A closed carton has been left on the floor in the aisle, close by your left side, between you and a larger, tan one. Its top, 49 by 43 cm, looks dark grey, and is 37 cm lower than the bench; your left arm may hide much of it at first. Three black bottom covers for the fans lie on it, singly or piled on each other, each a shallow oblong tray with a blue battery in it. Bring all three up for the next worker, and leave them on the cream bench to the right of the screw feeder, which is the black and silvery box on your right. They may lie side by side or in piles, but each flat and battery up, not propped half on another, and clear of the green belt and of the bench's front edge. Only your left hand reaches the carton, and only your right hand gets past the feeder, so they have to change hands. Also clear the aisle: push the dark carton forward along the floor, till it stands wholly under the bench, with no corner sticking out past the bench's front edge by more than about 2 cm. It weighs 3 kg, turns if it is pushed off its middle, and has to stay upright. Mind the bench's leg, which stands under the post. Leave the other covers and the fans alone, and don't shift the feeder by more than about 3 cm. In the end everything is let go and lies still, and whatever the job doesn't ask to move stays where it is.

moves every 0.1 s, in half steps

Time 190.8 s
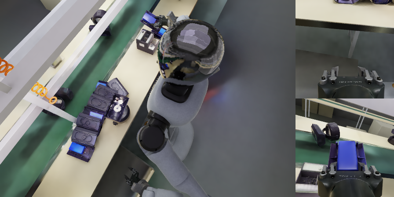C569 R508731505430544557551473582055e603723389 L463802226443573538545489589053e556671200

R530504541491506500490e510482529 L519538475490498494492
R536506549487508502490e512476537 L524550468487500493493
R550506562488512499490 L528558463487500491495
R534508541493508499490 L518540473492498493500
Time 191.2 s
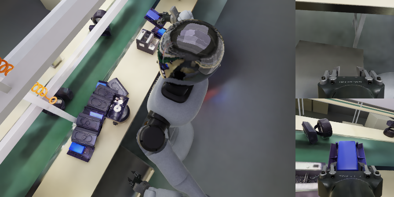C569 R516732515434548558556479580055e604719396 L468812220447579531544494590046e555674200

R530504541492506502490 L518540478492498493492
R537506551488508504490 L523550470489500492493
R549504565489512501490e511468544 L529558465487500491495
R530502541492508502490e515468530 L520540472490498494500
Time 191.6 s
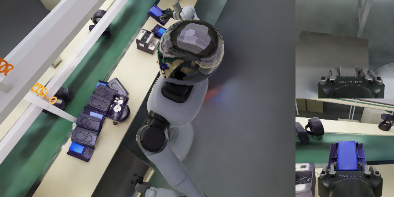C569 R522733525436550559561486578055e605716402 L472821214452584525543498590039e553678200

R533508539492506497490 L520540477492498493492
R541512549488508499490 L523552470488498490493
R547510561487510502490 L528560466488500490495
R531504543492508502490 L518538478492500493500
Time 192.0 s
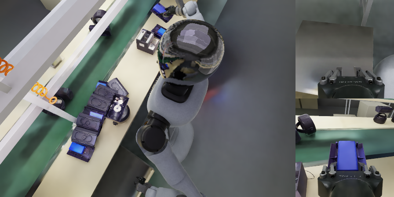C569 R530735534440554559565490575055e605711409 L477831209457588518542502591032e551683201

R532512540491508500490e510468529 L520540472490498494492e498524510
R534520545489508501490e511460535 L523550470487500493493e496534513
R548530554490508498490 L530560467488498490495
R533526535491506500490 L520540474492498493500
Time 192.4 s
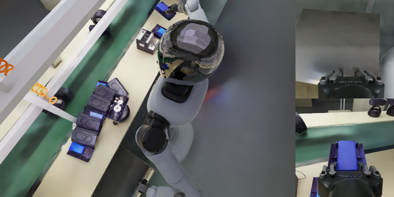C569 R537739543443558559569495572055e606705415 L482840203461592511542507590025e550689203

R527532531491506500490 L520540474490498494492
R526542534491504500490e497470530 L524550468487500491493
R533552539490506498490e497466533 L530558467487500488495
R529540526494504496490 L521540476492498493500
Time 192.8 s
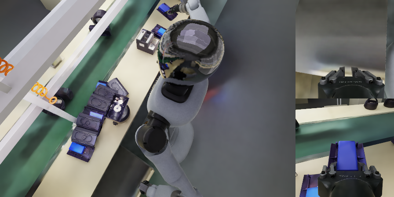C569 R542747549446561557572498570055e604701420 L486850198467594504543511590018e547695204

R520546517495502498490 L520540474490498494492
R515556517495502498490 L527552469487500491493
R520568517493504499490 L530560467488500490495
R514546511e493486517 L521540476492498493500
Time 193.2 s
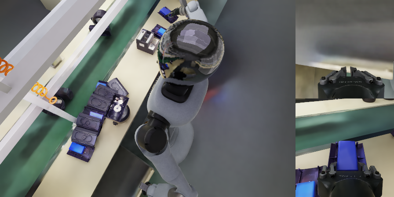C569 R545758552447563556573500568055e601700424 L491859192472596496543516589011e544702206

R513548507496500497490e492488515 L524540472490498494495
R515556508497500495490 L525548469489500492500
R513562504 L526548471489500492500
R508550503497500499490 L522538473489498492500
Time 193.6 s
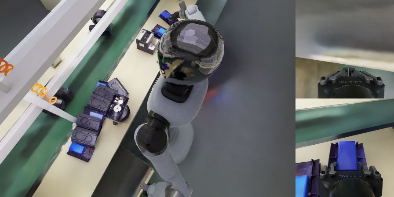C569 R547768554448565556573499569055e598700426 L495868186477597489544520588003e540708209

R504530500 L517524485496498496500
R505522502 L511518490496500497496
R506522504497500499490 L512518489496500496500
R507526501 L508518494
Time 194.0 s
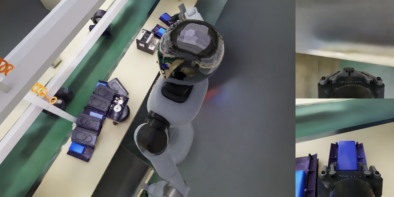C569 R548774554449567554573500569055e595701428 L498872184479597486544522587000e537712211

R504518503 L505514493496500497500
R504512503 L507510492
R503512501 L504510496
R504514500 L504510496497500499500
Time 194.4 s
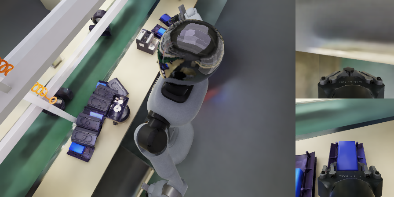C569 R548776555449567555573499569055e594701429 L499874182480597484544523587000e536714212

R502512499 L506508499
R504512500 L503506501
R503510501 L503506496
R502506499 L502504499
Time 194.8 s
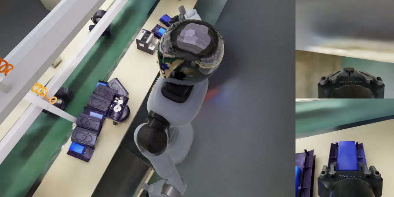C569 R549779555449567555573500569055e592701429 L499875182481597484544523587000e535715213

hold
hold
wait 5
R503516501 L496520502498498501500
R503530501 L494540501
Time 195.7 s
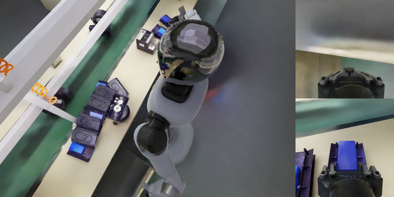C569 R549780555449566554573500569055e591702429 L499878183480597483544524587000e533718215

R500532500 L494550501499498503500
R497524499 L499552494499496503500
R497514499 L506534495
R497510499 L506516495
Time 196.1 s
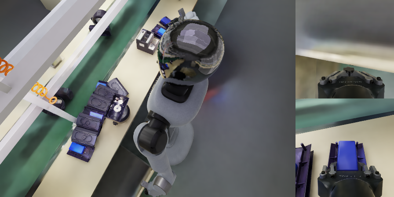C569 R549784555449567554573500568055e589703430 L497886183478596483542525587000e524726222

R497506499499500498518 L495506498501500502500
R497504499499500498518 L479506508503502505500
R497504499499500498514 L478502509503502505500
R500504500 L477500512504502504500
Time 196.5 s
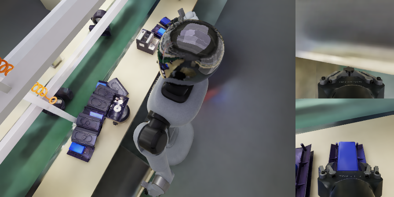C569 R548785555449567554573500568070e589703430 L495887184476596485542524587000e523727223

R504486496 L468500516505502506500
R511468490 L459500521505502506500
R517446485 L438500529506502508500
R520438478 L417500540505500509500
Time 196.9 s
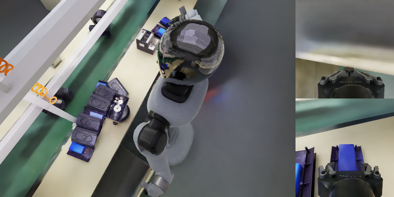C569 R551777552450567554573501568071e596701427 L495887184478596485543523587000e522727223

R523434475 L396498551505500511500
R514458484 L397496552507502514500
R517462480 L389496552507502514500
R527456469 L395496544504502512500
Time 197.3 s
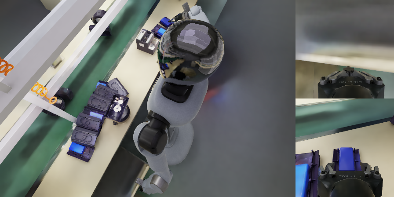C569 R555767548450567554573500568071e605698422 L484888191475596487542523588000e520728223

R532446466 L396494544503502510500
R520468477 L412494538505502509500
R511482486 L410492539505502511500
R511488486e520484490 L412492538504500512500
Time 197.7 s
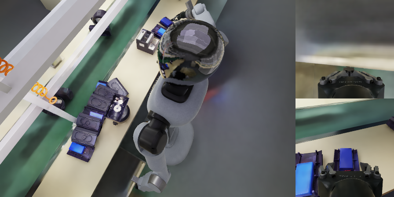C569 R558760544449567554573500568071e611696417 L475888195474596488542523588000e518729224

R509494491e518482495 L410494539503500510500
R507502496 L403492543505500511500
L396490546505502511500
L395490544504502512500
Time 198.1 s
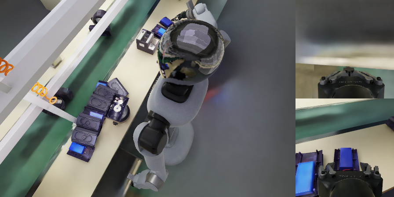C569 R559759543449567554573500568071e613694417 L465888200474596488542522588000e515730225

L400490542504502512500
L408490540503502510500
Re507482505 L410490539505502509500
Re509480504 L406490541505502511500
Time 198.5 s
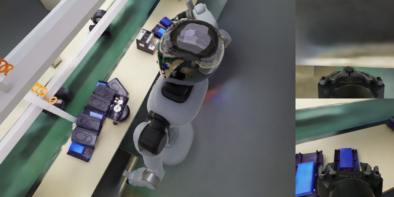C569 R559759543449567554573500568071e613693417 L455888205472595489542522588000e510732227

R502504499 L402488541504500512500
R499500498 L405488539503500510500
L410490539503502510500
L411490536505502509500
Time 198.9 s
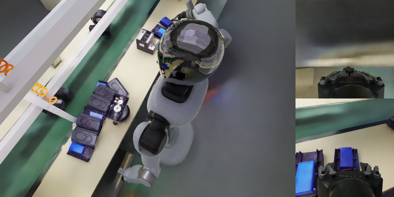C569 R559759543450567554573500569071e614692417 L444888211471595490541522588000e505734230

L411488536505500509500
Re505480506 L409486537503500510500
Re506478508 L409486537503502510500
L410488539503502510500
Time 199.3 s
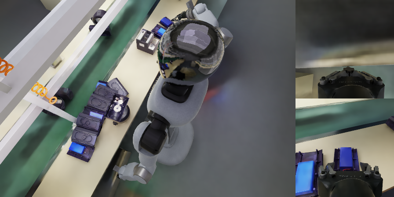C569 R559759543450567554573500568071e615690417 L434888215469595490541522588000e498735233

L415488536503500510500
L419486534505500509500
L430488531504500507500
L440488524501500506500
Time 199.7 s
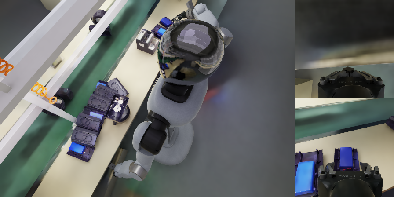C569 R559759543450567554573500568071e615690417 L426888220468594491540522589000e492736237

Re504482507 L446488521499500507500
Re504482507 L446488521501500506500
L442488523502502508500
L439488526502502508500
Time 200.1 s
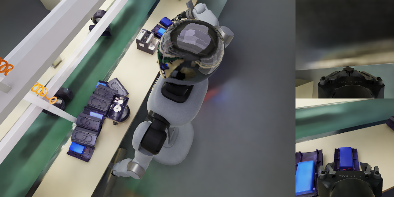C569 R559759543450567554573499568071e615688418 L423888221469594490541523588000e490736238

L461486515502500508500
L485484505504500507500
L516476492504500507514
Re504484507 L542472481502502504512
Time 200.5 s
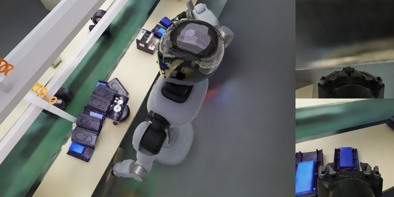C569 R559759543449567554573500568071e615688418 L424885221466594491540523589006e495735235

Re504482507 L562474476501502502509
L536482486
L530472494501500502529
L538458494501498502529
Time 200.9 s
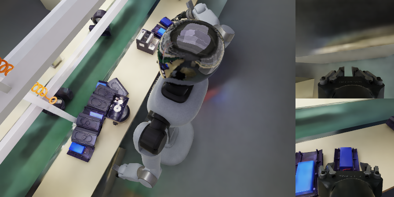C569 R559759543450567554573500568071e616686419 L434880218465593492540523589028e508732227

L554456488500500500520
L532470497500500500505
L522472500501500502529
Re501484506 L523472497501500502528
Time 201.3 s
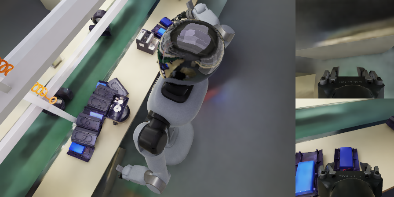C569 R559759543449567554573500568071e616685419 L442874217465593492541523589056e519727222

Re501484506 L533476490500500500519
L521480498500500500505e534488496
L516484496e529492499
L514486497
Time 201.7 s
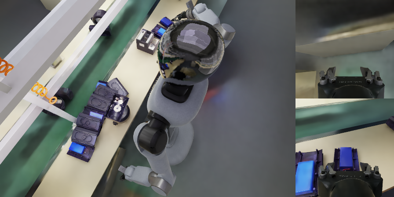C569 R559759543450567554573499568071e616684419 L447870216465593492541523588068e525725220

L513488495
L512492496
L510492497
L506494495
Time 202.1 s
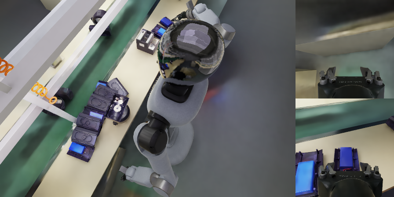C569 R559759543450567554573500568071e616684419 L449868216465593492541523588068e527723219

Re501486506 L507494496
Re501486506 L509492495
L509494495
L504498496
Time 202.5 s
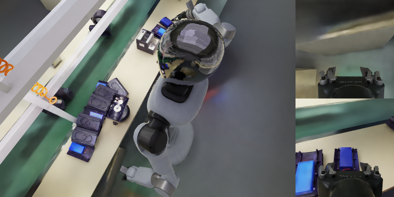C569 R559759543450567554573499568071e616682420 L450867216465593492541523588068e529722218

hold
hold
hold
hold
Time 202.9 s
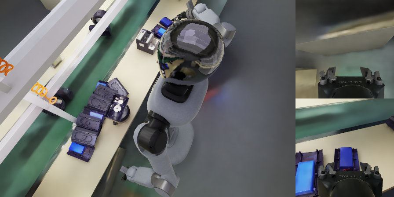C569 R559759543450567554573500568071e617682420 L450867215465593492541523588068e528723219

hold
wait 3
L484510499499498503492
L470522499500496504492
L452534502499496507465
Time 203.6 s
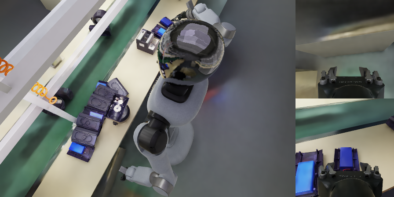C569 R559759543450567554573500568071e617682420 L445870215463592491538524589056e525725221

L446544500497496508469
L446548500496496506480
L470532497499498503495
L469530496499498503474
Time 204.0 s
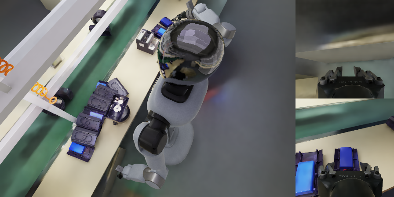C569 R559759543450567554573500568071e617682420 L436878215459590489535527590027e514732228

L457540495497496504475
L437542500497496508484
L468528498
L494520496497498499496
